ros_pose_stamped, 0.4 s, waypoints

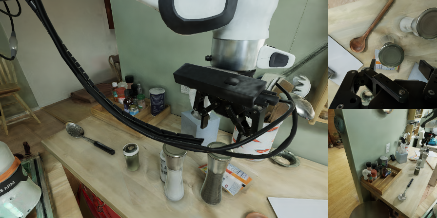R 467 -409 228, -1 0 -100, -1 100 0, 88. Camera 178 -556 478, 55 67 -50, 77 -64 -2
pose: {position: {x: 0.4672, y: -0.4088, z: 0.2282}, orientation: {x: 0.007, y: -1.000, z: 0.001, w: 0.006}}
gripper: {position: 0.0882}

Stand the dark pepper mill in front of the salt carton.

pose: {position: {x: 0.4665, y: -0.4162, z: 0.1704}, orientation: {x: 0.009, y: -1.000, z: 0.002, w: 0.002}}
